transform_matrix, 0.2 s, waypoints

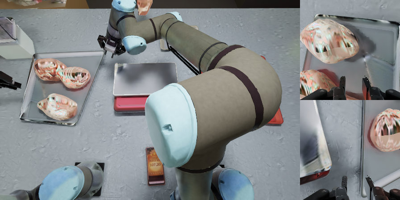R 592 212 168, 8 43 -90, 15 89 44, 30. L 396 634 168, 5 -43 -90, -10 89 -44, 29. Camera 80 -11 767, 39 1 -92, 1 -100 -1
right matrix: -0.985 0.151 0.082 0.592 0.172 0.887 0.428 0.212 -0.008 0.435 -0.900 0.168; gripper: 0.030
left matrix: -0.994 -0.099 0.045 0.396 -0.109 0.894 -0.435 0.634 0.002 -0.437 -0.899 0.168; gripper: 0.029

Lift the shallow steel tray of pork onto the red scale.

right matrix: -0.984 0.162 0.078 0.595 0.180 0.888 0.424 0.284 0.000 0.431 -0.902 0.138; gripper: 0.029
left matrix: -0.992 -0.112 0.052 0.386 -0.123 0.893 -0.433 0.706 0.002 -0.436 -0.900 0.140; gripper: 0.030
